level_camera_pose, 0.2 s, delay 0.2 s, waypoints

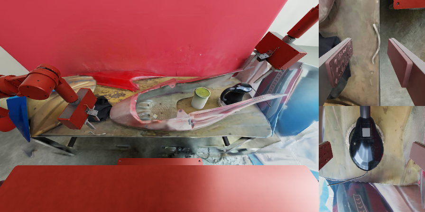R 482 353 481, -15 99 7, -15 -9 99, 94. L -335 495 269, -2 100 -2, -6 -2 -100, 42. Base. Camera 605, 0 79 61, 100 0 0
R621588370485599507485491599094 L416624317498600498494498400042 B500500500

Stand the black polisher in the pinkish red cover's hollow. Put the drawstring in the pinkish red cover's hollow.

R627588371484599506476490597094 L412631316499600498498498400043
